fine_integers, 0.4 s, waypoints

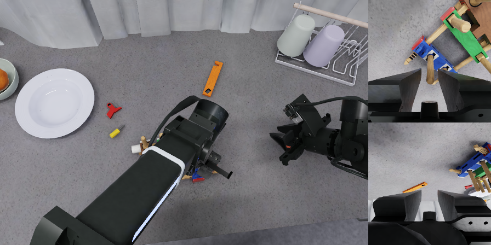R 310 -277 139, 57 39 -72, -38 90 19, 27. L 311 -76 100, 10 -14 -99, 77 64 -1, 27. Camera 157 6 756, 36 -11 -92, -29 -96 1
31024,-27719,13868,-3974,23877,4094,2733,31086,-7608,10013,12665,27089,-1275,2707

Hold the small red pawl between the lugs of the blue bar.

31024,-27720,13868,-3976,23878,4095,2786,31238,-7601,10390,12608,26964,-1155,2826
